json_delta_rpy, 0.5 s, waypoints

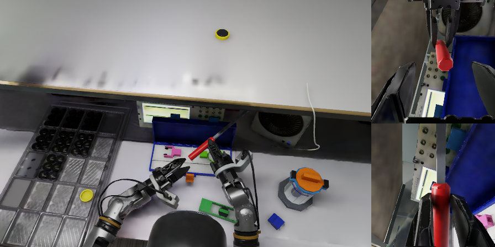R 385 -33 144, 89 45 -3, 8 -22 -97, 18. L 317 41 125, 59 -78 22, 8 -21 -97, 56. Camera -23 10 820, 57 5 -82, 10 -99 1

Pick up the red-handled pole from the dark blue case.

{"right": {"position": {"x": -0.9, "y": 1.3, "z": 2.2}, "rotation": {"roll": 0.1, "pitch": -0.4, "yaw": 0.3}, "grip": 0.00}, "left": {"position": {"x": 0.0, "y": 0.2, "z": -0.1}, "grip": 0.66}}
